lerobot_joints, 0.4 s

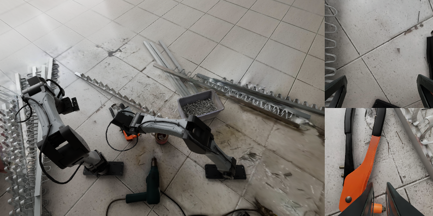R joints 72 130 108 -45 21 31, 222 178 74, 46 24 -85, 58 -81 8, 20. L joints 39 81 78 -74 3 13, 225 480 193, 21 10 -97, 43 -90 0, 98. Camera -154 0 911, 50 2 -87, 3 -100 0
{"right_j1.pos": 71.9, "right_j2.pos": 130.1, "right_j3.pos": 108.1, "right_j4.pos": -44.5, "right_j5.pos": 21.3, "right_j6.pos": 31.1, "right_grip.pos": 21, "left_j1.pos": 38.8, "left_j2.pos": 80.9, "left_j3.pos": 78.5, "left_j4.pos": -74.2, "left_j5.pos": 3.2, "left_j6.pos": 13.1, "left_grip.pos": 100}

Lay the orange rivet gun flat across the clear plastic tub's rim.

{"right_j1.pos": 73.4, "right_j2.pos": 137.7, "right_j3.pos": 119.0, "right_j4.pos": -44.0, "right_j5.pos": 30.4, "right_j6.pos": 40.5, "right_grip.pos": 22, "left_j1.pos": 38.8, "left_j2.pos": 80.9, "left_j3.pos": 78.5, "left_j4.pos": -74.2, "left_j5.pos": 3.2, "left_j6.pos": 13.1, "left_grip.pos": 100}
